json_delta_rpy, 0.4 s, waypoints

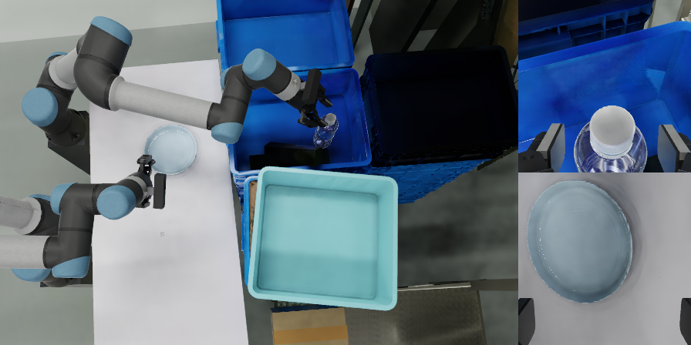R 396 -48 213, 7 45 -89, -16 -88 -45, 85. L 918 87 272, 68 -23 -70, -32 -95 0, 55. Camera 692 -389 1435, 2 26 -97, 100 -8 0

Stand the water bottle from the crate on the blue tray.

{"left": {"position": {"x": 21.1, "y": -7.5, "z": -24.5}, "rotation": {"roll": 0.1, "pitch": 0.3, "yaw": 0.1}}}
